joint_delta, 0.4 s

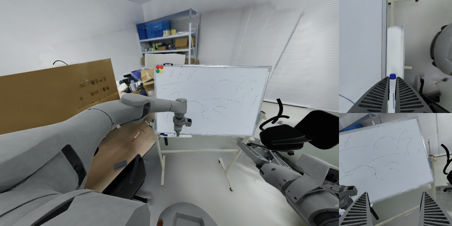R joints -139 -36 19 -166 46 4 -29, 364 -245 278, 94 3 -34, -8 -95 -30, 119. L joints -29 16 107 -65 -25 56 -46, 634 128 16, 17 10 -98, -97 -14 -19, 15. Base. Head 12 36. Camera 49 37 674, 79 20 -58, 19 -98 -8

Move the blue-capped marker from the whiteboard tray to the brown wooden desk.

L488519497454498524501495 B500500500
